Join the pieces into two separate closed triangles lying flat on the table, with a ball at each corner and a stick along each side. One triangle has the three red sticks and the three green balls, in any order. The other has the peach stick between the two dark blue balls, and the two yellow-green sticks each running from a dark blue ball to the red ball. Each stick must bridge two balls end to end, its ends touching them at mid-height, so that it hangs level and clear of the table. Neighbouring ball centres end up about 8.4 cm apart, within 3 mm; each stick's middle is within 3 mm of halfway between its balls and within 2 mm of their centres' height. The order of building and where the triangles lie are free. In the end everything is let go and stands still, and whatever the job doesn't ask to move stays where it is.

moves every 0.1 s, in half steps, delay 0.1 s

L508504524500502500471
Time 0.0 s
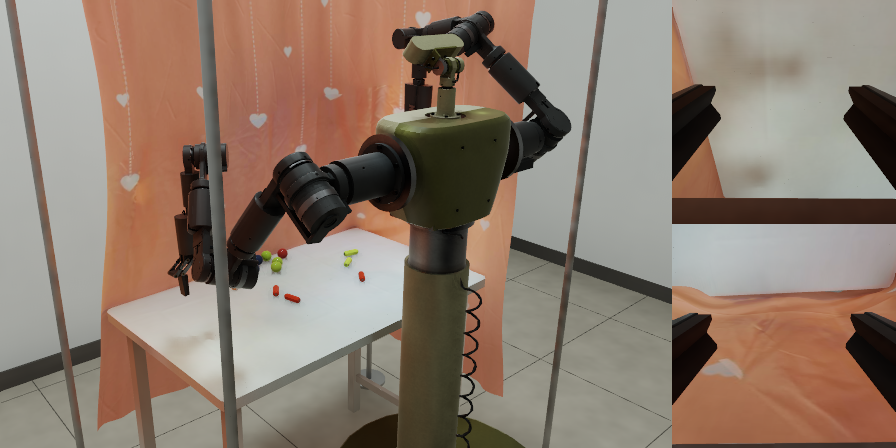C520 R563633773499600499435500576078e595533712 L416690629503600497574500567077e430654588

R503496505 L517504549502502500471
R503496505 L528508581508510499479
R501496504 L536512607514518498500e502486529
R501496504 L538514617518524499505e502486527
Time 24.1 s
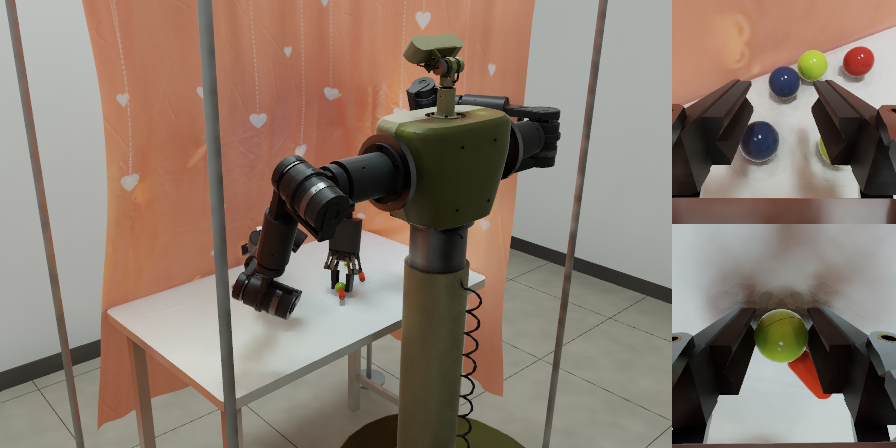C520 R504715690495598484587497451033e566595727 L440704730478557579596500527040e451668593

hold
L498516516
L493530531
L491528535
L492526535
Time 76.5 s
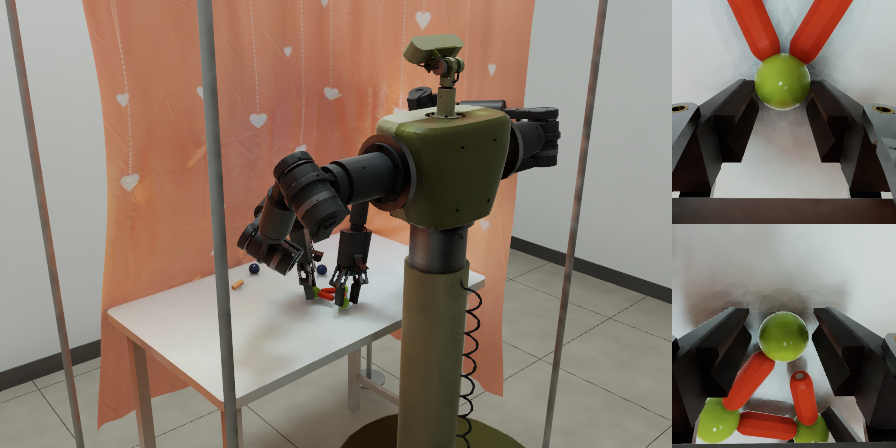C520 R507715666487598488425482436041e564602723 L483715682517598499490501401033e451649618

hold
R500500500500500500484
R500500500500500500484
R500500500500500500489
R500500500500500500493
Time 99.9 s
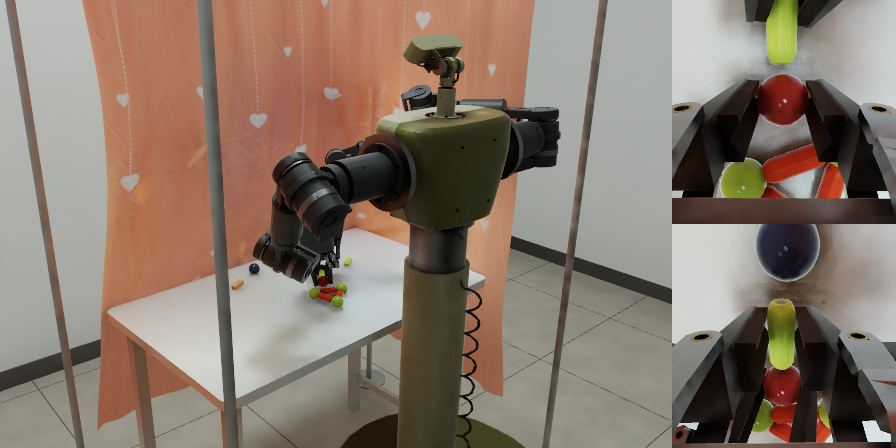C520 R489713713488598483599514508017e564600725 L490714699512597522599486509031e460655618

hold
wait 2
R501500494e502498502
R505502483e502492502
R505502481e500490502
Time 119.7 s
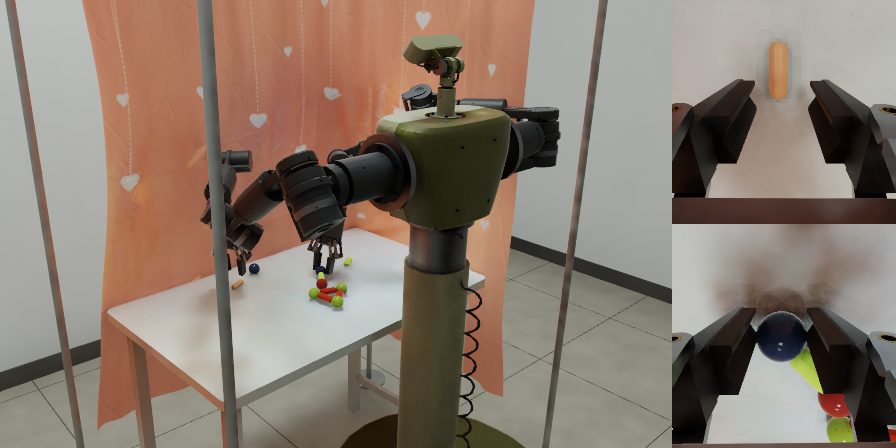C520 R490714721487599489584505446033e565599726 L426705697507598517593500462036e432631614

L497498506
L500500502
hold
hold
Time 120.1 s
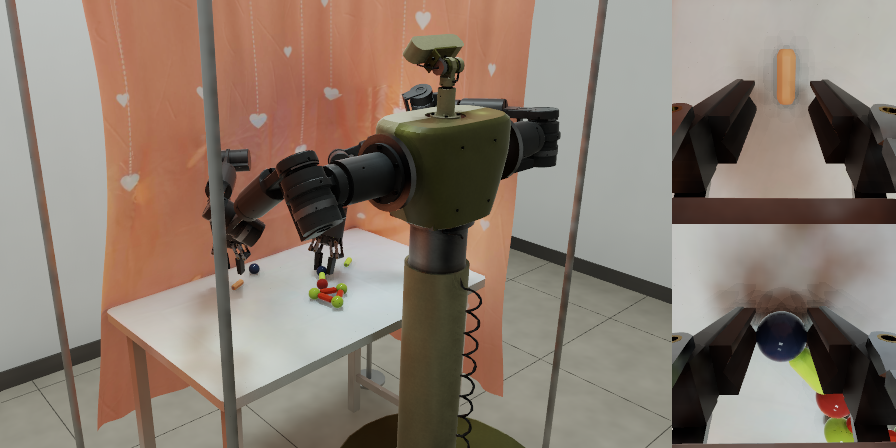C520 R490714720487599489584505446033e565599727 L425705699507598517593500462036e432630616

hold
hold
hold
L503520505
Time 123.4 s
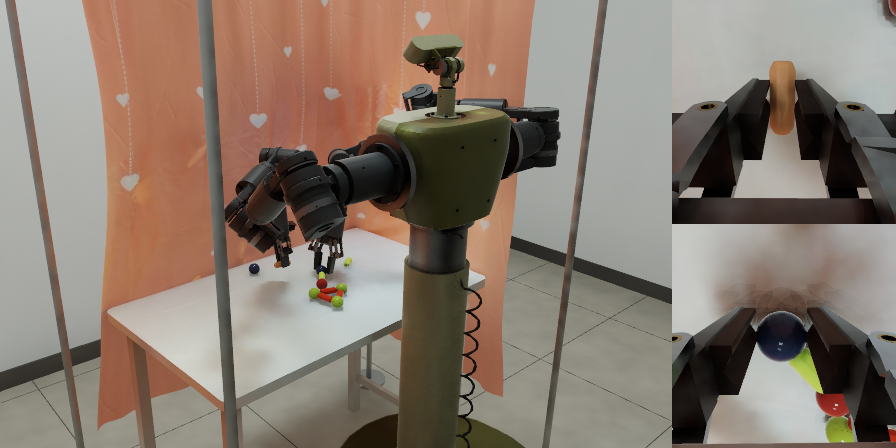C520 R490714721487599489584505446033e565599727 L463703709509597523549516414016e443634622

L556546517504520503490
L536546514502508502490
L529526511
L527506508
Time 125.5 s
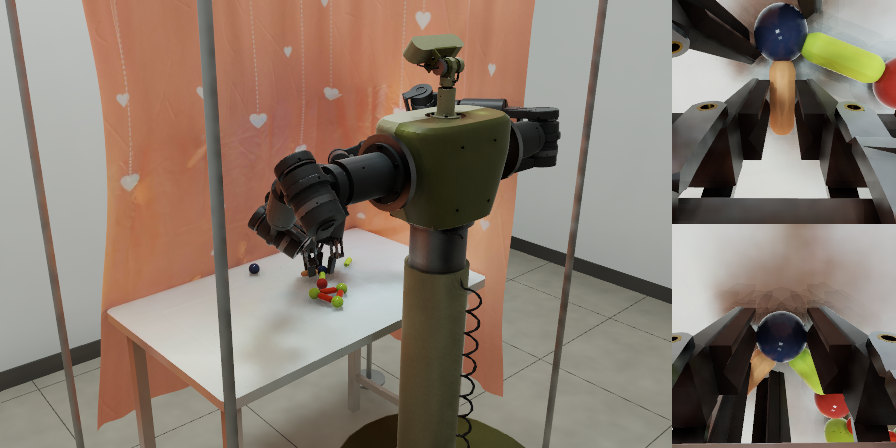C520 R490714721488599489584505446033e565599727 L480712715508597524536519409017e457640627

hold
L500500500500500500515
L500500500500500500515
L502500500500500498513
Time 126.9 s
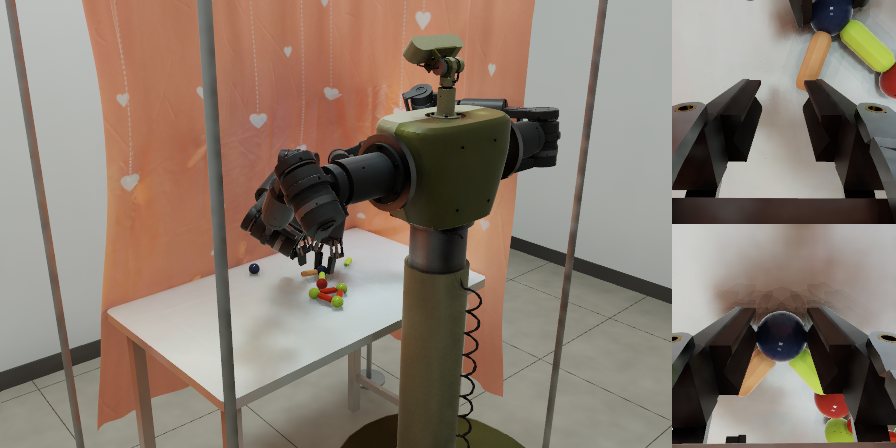C520 R490714721487599489584505446033e565599727 L469702715506596528572515432029e452640625

L399506515505414481500e472498484
L398512517505418481500e470492485
L409516514504442484500
L421514512504464490500
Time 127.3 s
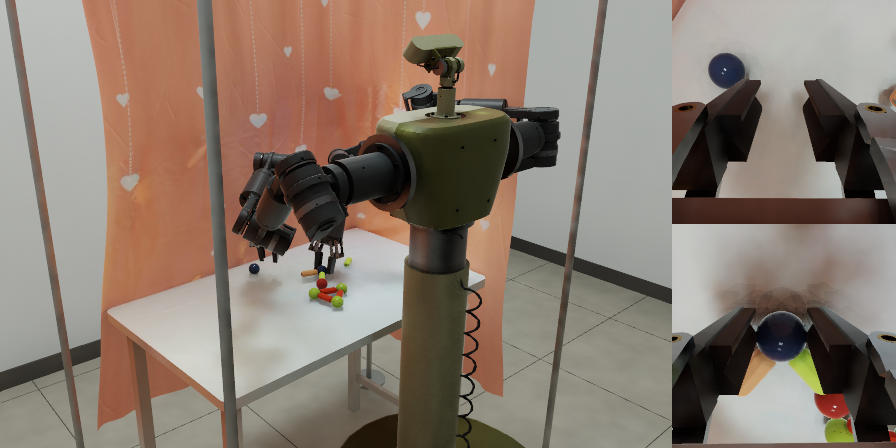C520 R490714721487599489584505446033e565599727 L447703718501594533599503488029e447640622

L444510508501482496500
L465506507
L483502503e484484498
L496500501e486492496
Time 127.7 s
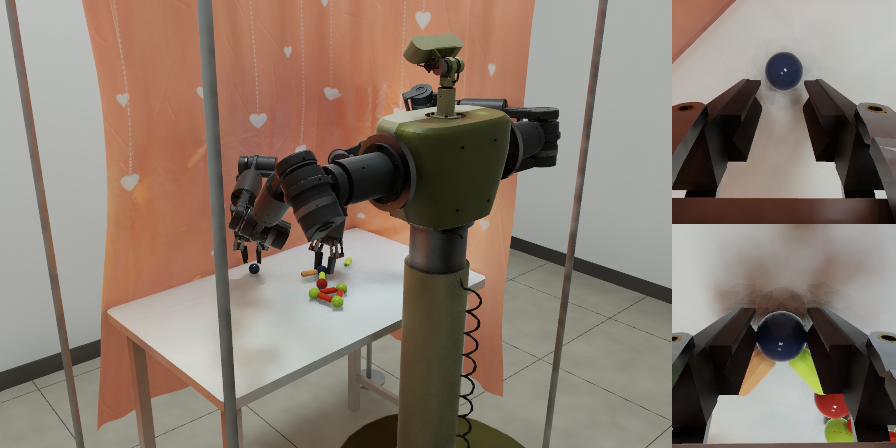C520 R490714721487599489584505446033e565599727 L436706720499594534600500501029e445637622

hold
hold
hold
L503516507500500500520
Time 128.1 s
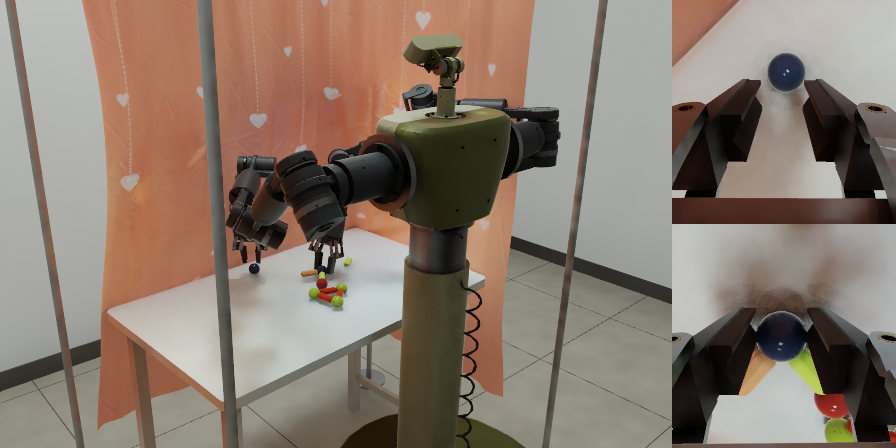C520 R490714721487599489584505446033e565599727 L436705720499594534600500501029e444636622

L504534515500500500520
L502538514500500500514
L502534512
L503526509
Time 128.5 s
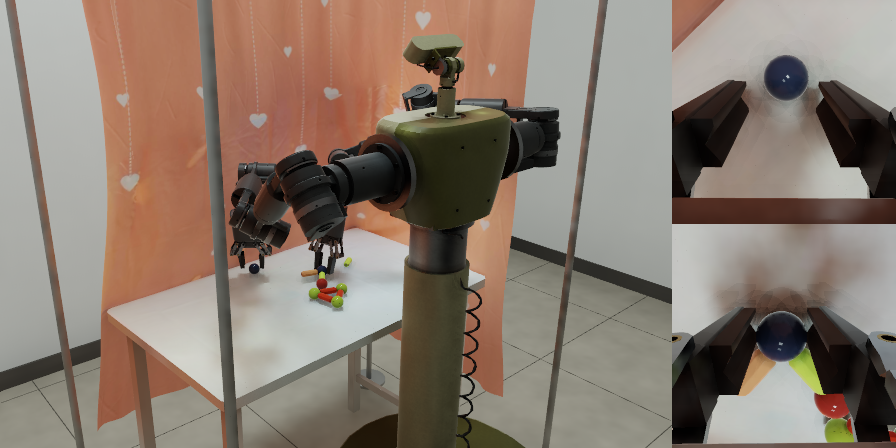C520 R490714721487599489584505446033e565599727 L436712722500594534600500501047e446636623

L501518506e495486505
L499510504e491488503
hold
hold
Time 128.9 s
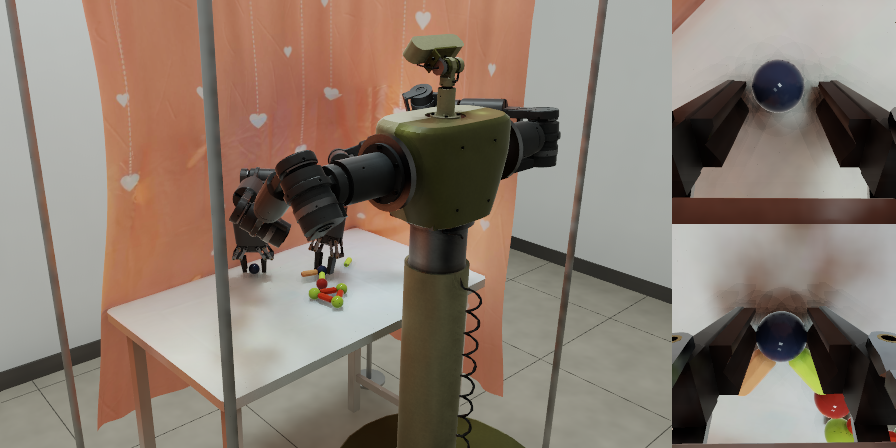C520 R490714721487599489584505446033e565599727 L437715724500594534600500500047e446634624

hold
hold
L500498500500500500479
L500500500500500500479
L500500500500500500485
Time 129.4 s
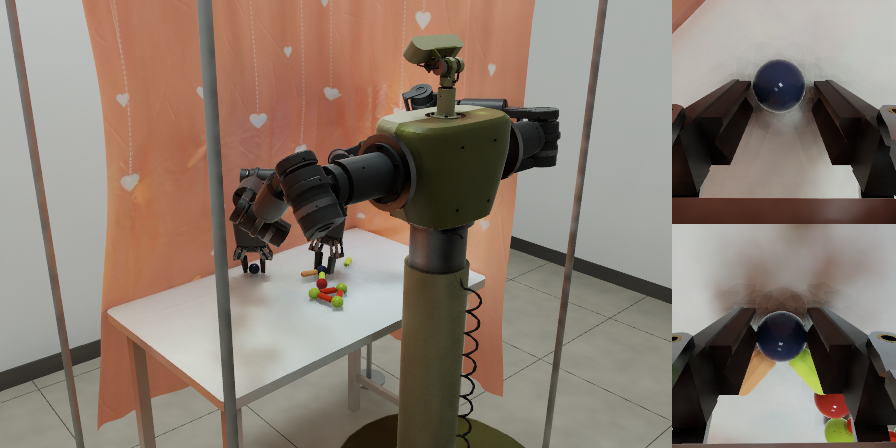C520 R490714721487599489584505446033e565599727 L437715724500594534600500501037e446634624

L500500500500500500493
L500500500500500500493
L500500500500500500493
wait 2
L499476492500508502490
L501452482497514504490
L511442471494546511490
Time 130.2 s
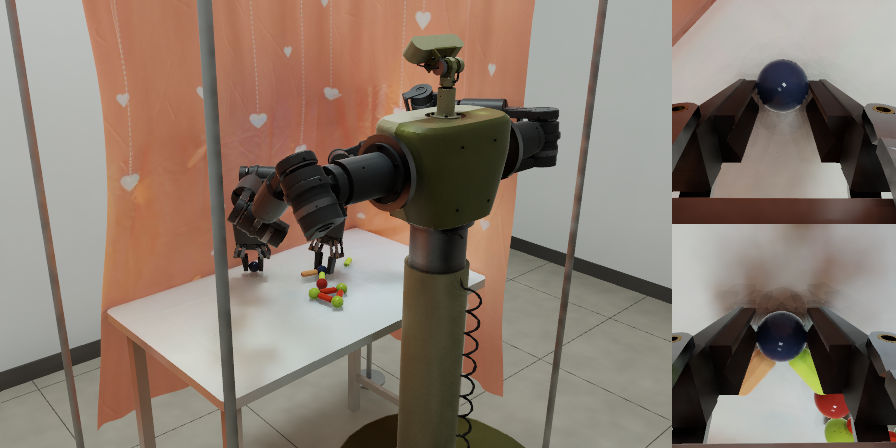C520 R490714721487599489584505446033e565599727 L436712722500594534600501497033e445633624

L522440465491576517490
L538462465490582515490
L550484465490586515490
L552494468494586513490
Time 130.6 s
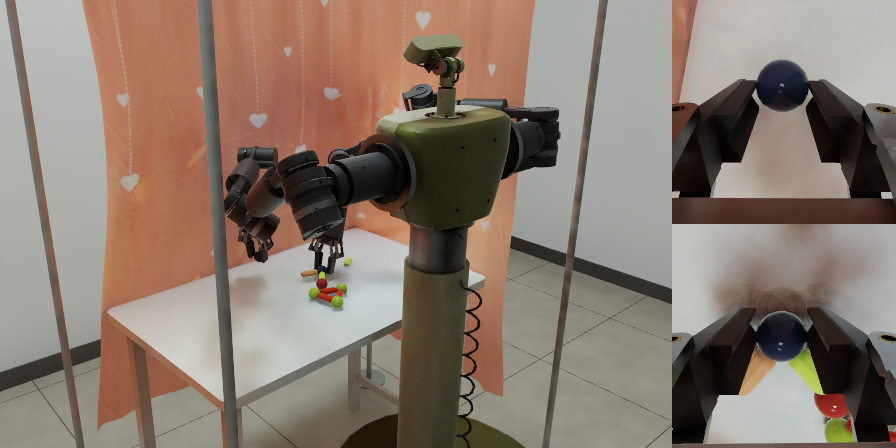C520 R490714721487599489584505446033e565599727 L442702715506596526582510443033e440628624

L554500468496588510490
L553510472497584508490
L550518475497580506490
L541534486498570502490
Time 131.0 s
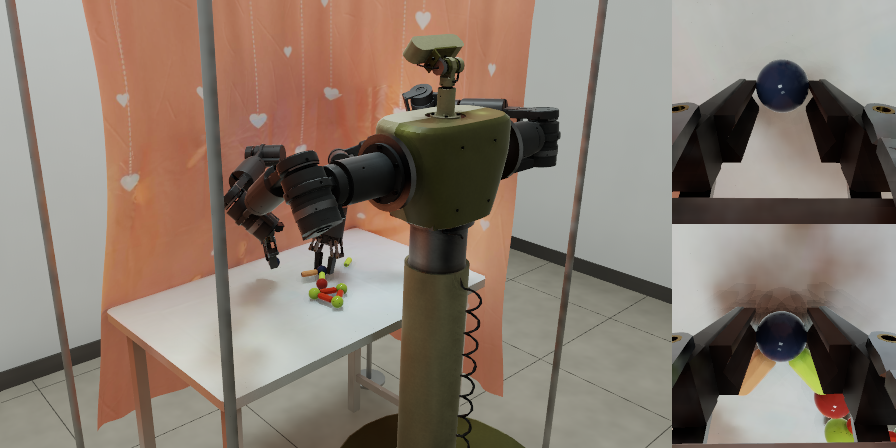C520 R490714721487599489584505446033e565599727 L453703709513598517528513405033e441626625

L533546499500558500490e541506525
L527544506500538500490e543510523
L531538511500522500490
L529522511500512500490
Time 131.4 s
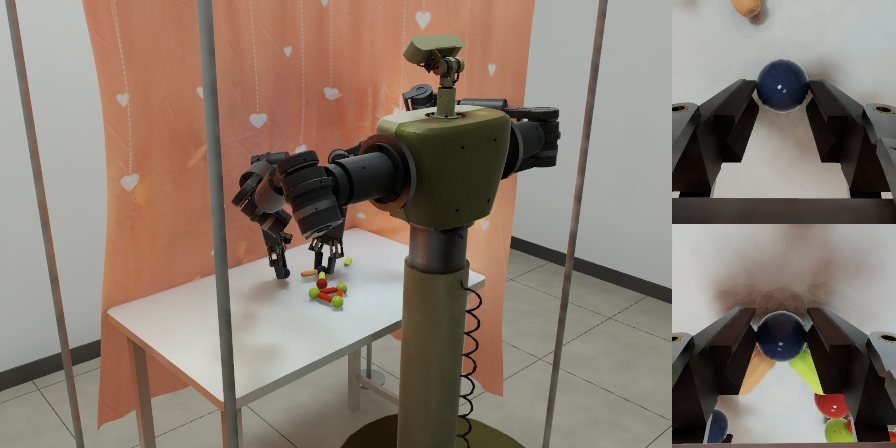C520 R490714721487599489584505446033e565599727 L460712708517598510489512401033e448626629

L523506510
L511500506
hold
hold
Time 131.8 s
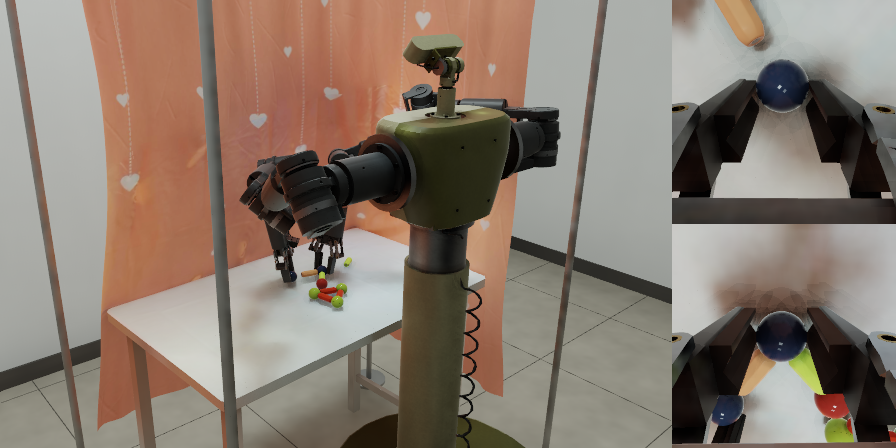C520 R490714721487599489584505446033e565599727 L465714709518598509486512402033e452626632

hold
L502500500
L506500503
L510500504
L513500506
L515500506
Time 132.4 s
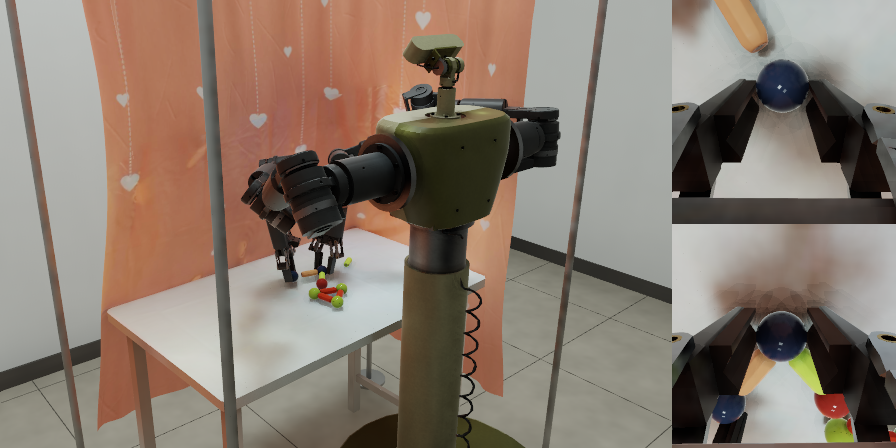C520 R490714721487599489584505446033e565599727 L466714710518598509486512402033e453625632

L515498506
L514500504
L514500504
L510500504
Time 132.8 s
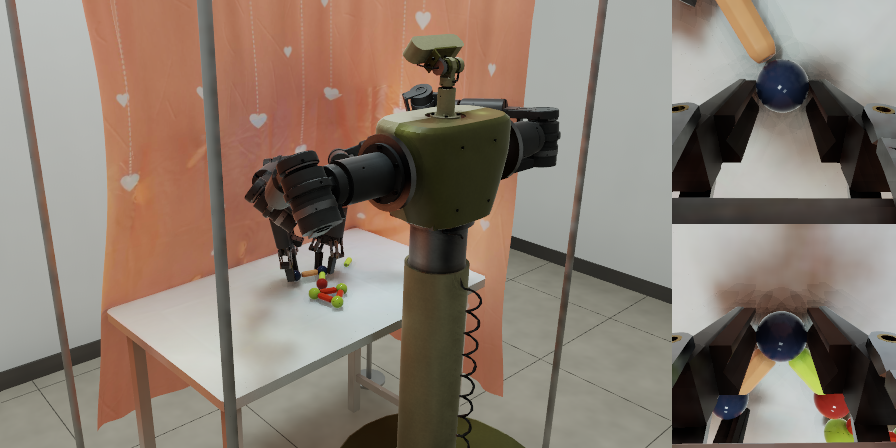C520 R490714721488599489584505446033e565599727 L468714711517598509486512402033e455625633

hold
hold
hold
R500500500500500500514
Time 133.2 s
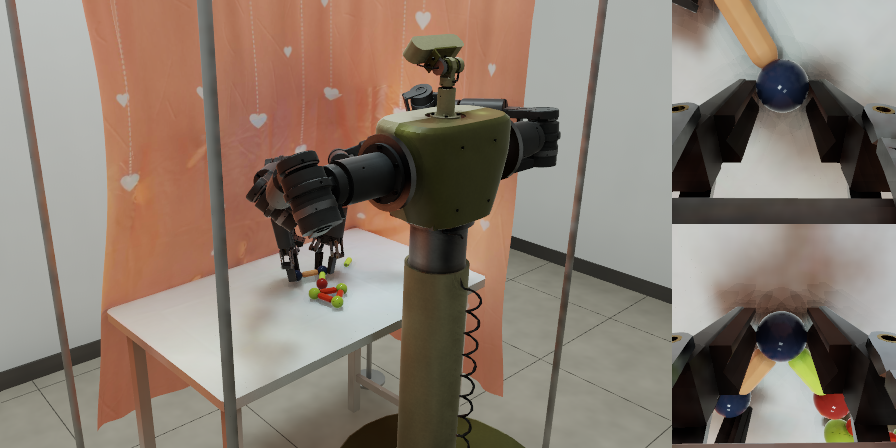C520 R491714721488599490584505446033e565599727 L468714711517598509486511402033e456625634

R500500500500500500511
R500500500500500500508
hold
hold
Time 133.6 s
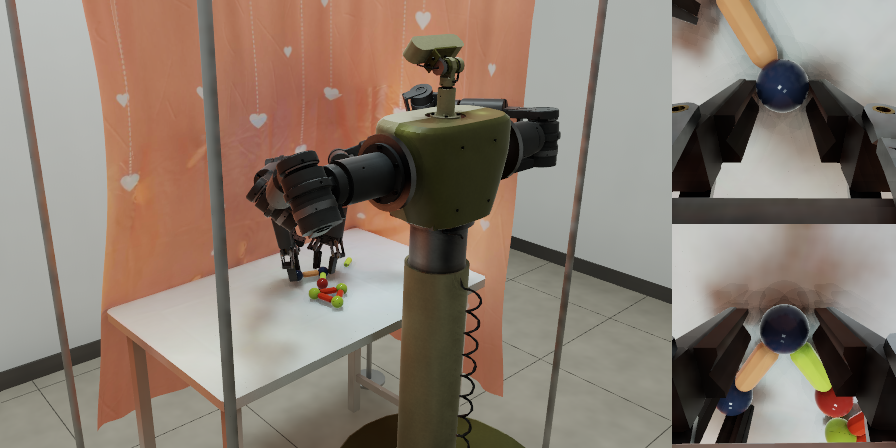C520 R490714721487599490584505446042e565599727 L469714712517598509486512402033e456625634

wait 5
R500490500e500486498
R502466500e497456493
R505450505e498432490
R505458507e500444490
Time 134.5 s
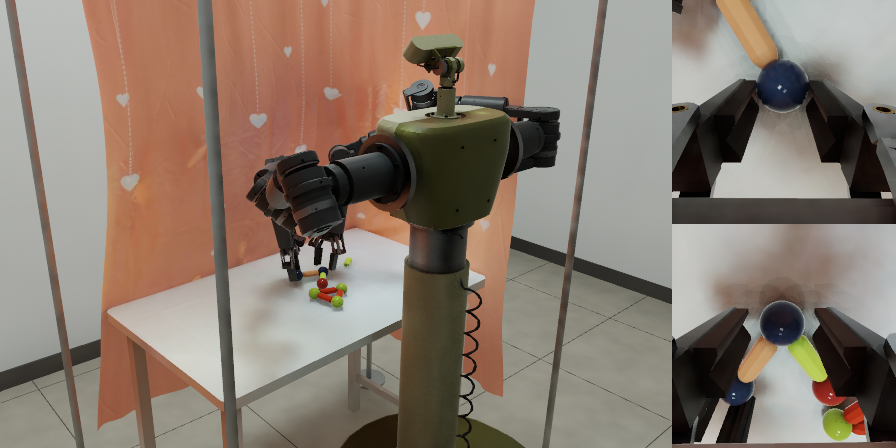C520 R491710721488599489583504445042e565595727 L469714712517598509486512402033e456625634

R501480504e501476496
R500496502
hold
hold
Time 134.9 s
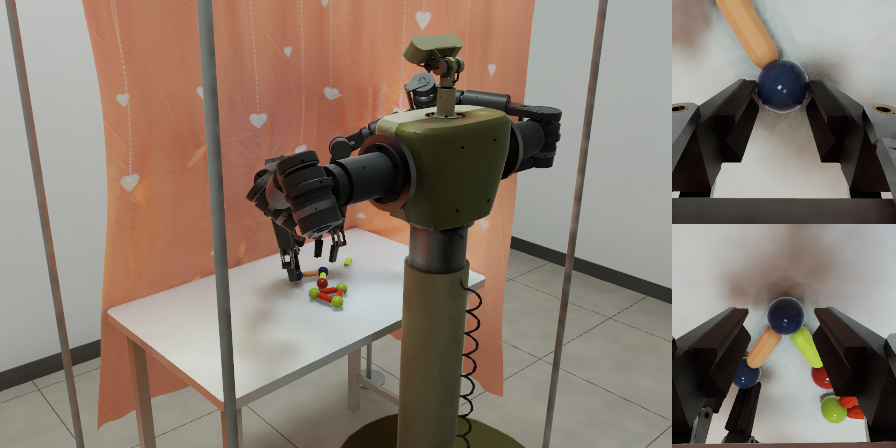C520 R491705722487599490583505445042e565588726 L469714712517598509486512402033e456625634

hold
Re500498500
R500500500500504500500e500498500
R502500502500508500500e500500500
R502500502500510498500e500500500
R504500503501514496500e498502498
R506502503499516496500e500500500
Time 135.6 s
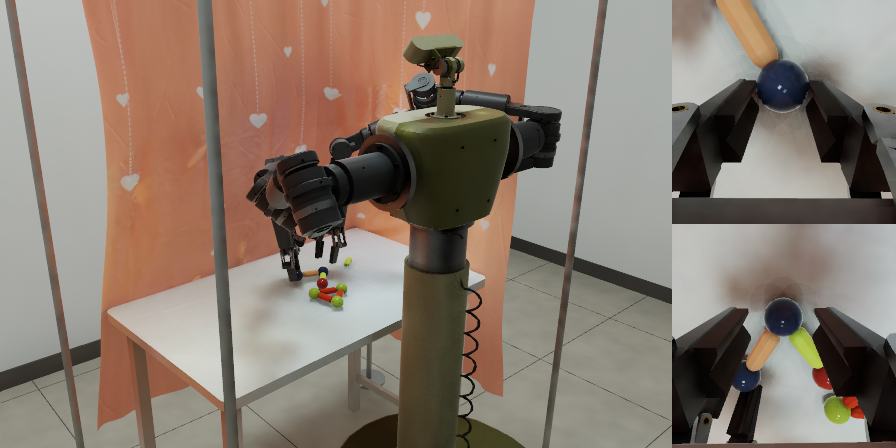C520 R492706722488599490580504440042e565588726 L469714712517598509486512402033e456625634

R506502503498520498500e502498500
R506502503501524496500e502496502
R508502503501524496500e500498500
R507502505501526496500e500496500
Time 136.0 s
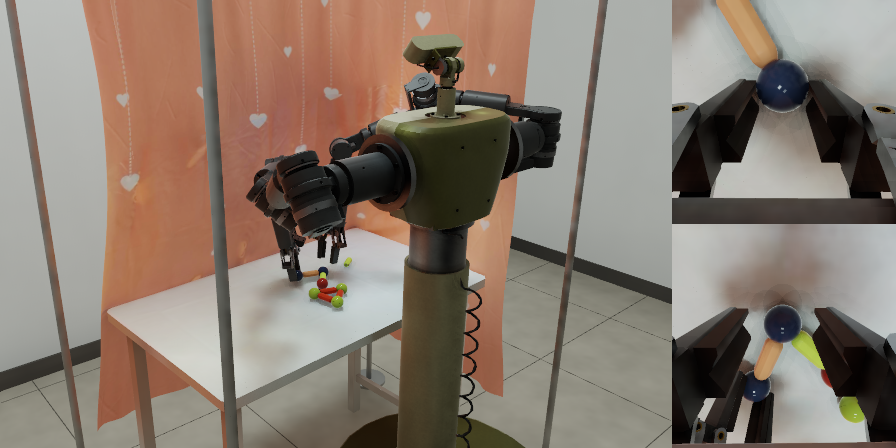C520 R493706723489599491570501428042e565588725 L469714712517598509486512402033e456625634

R507502505501530496500e500498500
R507502505501532496500e500498500
R509502505499534496500e500500500
R509502507501536496500e500500500
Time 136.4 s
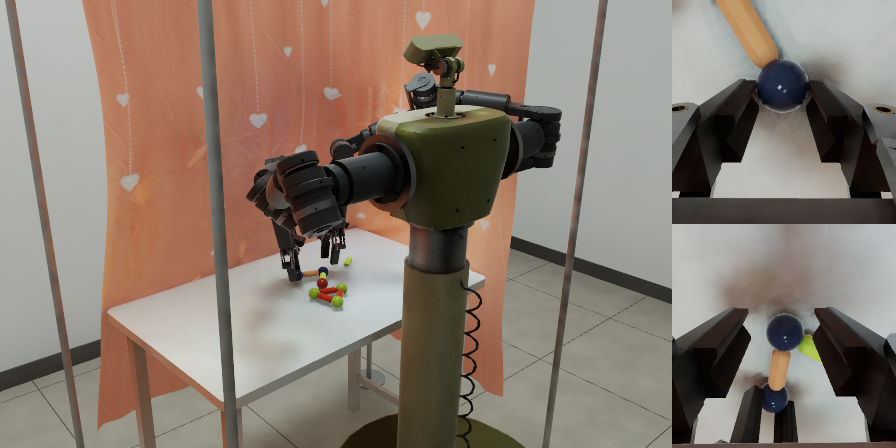C520 R495707723491599493551499414042e565588725 L469714712517598509486512402033e456625634

R509502507501536496500e500500500
R509502505501538496500e498500498
R511502508503540496500e498500498
R511500510503540496500e498500498
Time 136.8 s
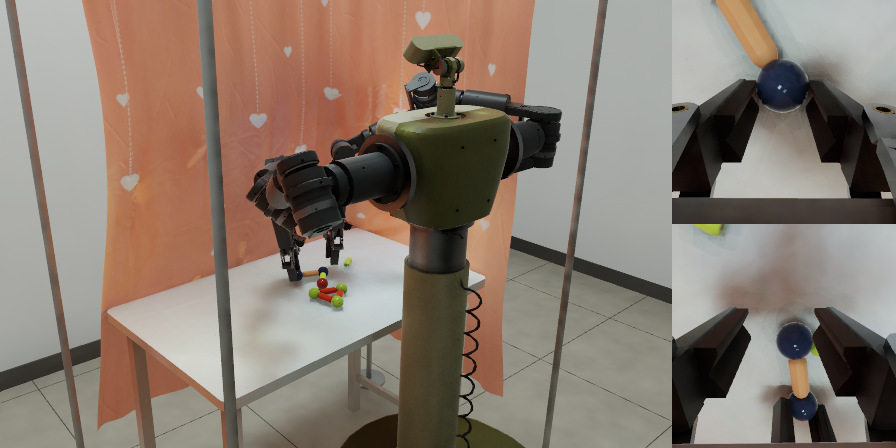C520 R497707725493600497524498403042e565588725 L469714712517598509486512402033e456625634

R509500507503542496500e498502498
R509502507503544496500e498502498
R509502507502544498500e498500498
R511502508502544498500e500498500
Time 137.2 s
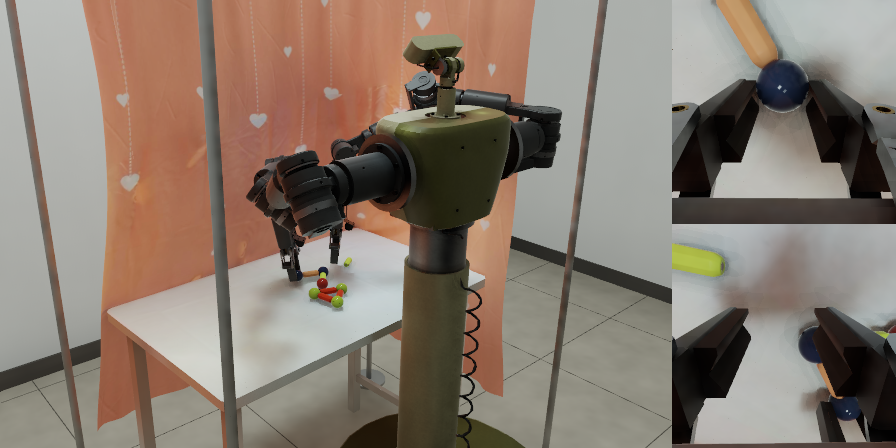C520 R499707727495600501490500400042e565587725 L469714712517598509486512402033e456625634

R511500510502544498500e500500500
R509500509504546499500e500500498
R509500509504546499500e498500498
R509500509504544501500e500498500
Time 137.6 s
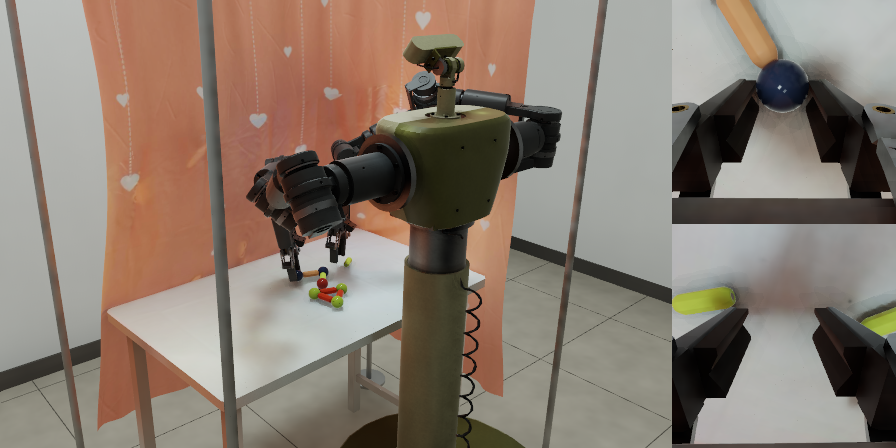C520 R501707730498600505456503410042e565587725 L469714712517598509486512402033e456625634

R509500509506544501500e500496500
R509500509506544501500e500498500
R509498509506544503500e502498500
R509498507504544503500e502496500
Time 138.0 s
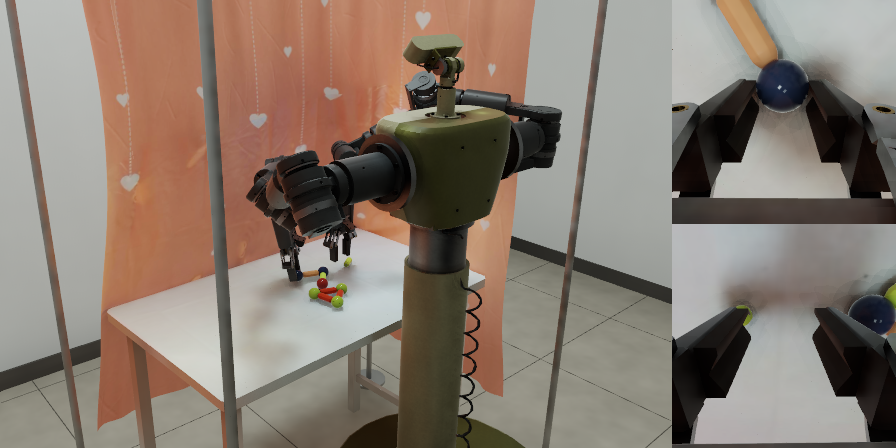C520 R503707732499600509428506431042e565587725 L469714712517598509486512402033e456625634

R507498509504542503500e500498498
R507500509506540503500e500498500
R507500509506540503500e500498500
R507498509505538505500e500498500
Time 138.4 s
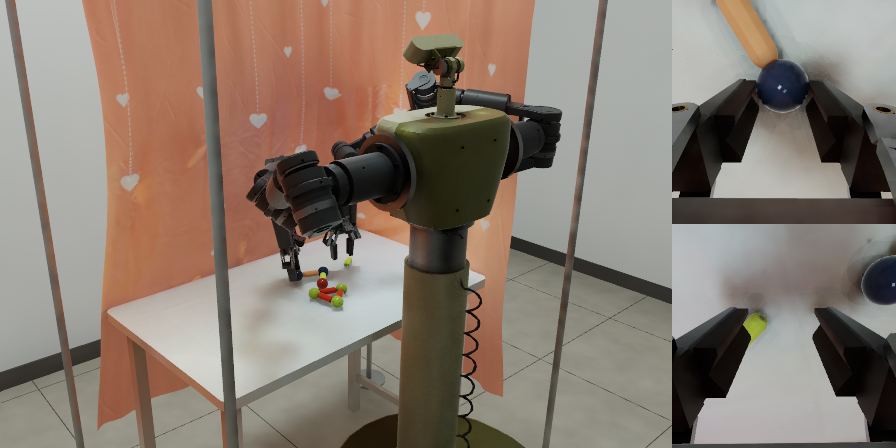C520 R505707733501599512410506458042e565587725 L469714712517598509486512402033e456625634

R505498509505536505500e502496500
R505498507505536505500e500500500
R505498507505534505500e500500500
R505498509505532505500e500498500
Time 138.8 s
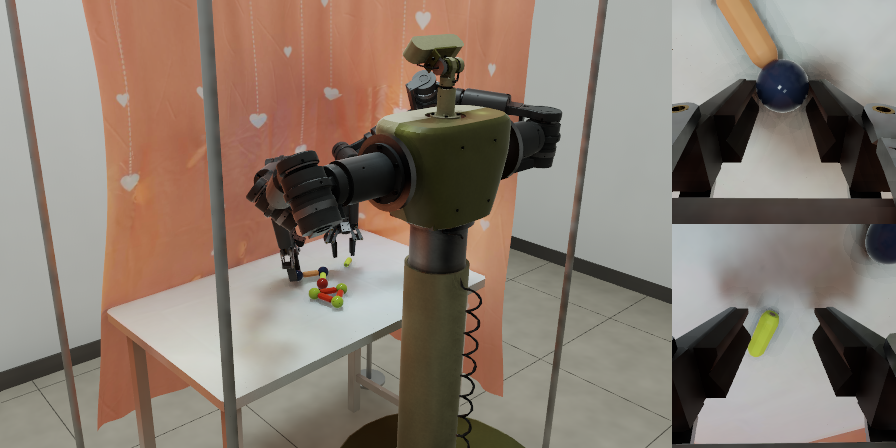C520 R506707735502599516401504485042e565587725 L469714712517598509486512402033e456625634

R505498507503530505500e500498498
R505498505503528505500e500500498
R503498505503526505500e500500500
R501498504504522503500e498500498
